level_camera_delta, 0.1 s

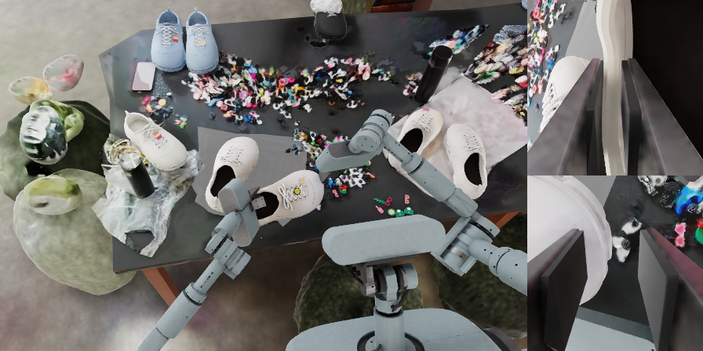R 187 1100 637, -27 96 7, 92 24 32, 29. L -25 1101 582, 27 62 74, 30 67 -68, 8. Camera 1244, 0 86 50, 100 0 0

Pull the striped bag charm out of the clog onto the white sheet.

R443460484499486503501 L500500500500500500492
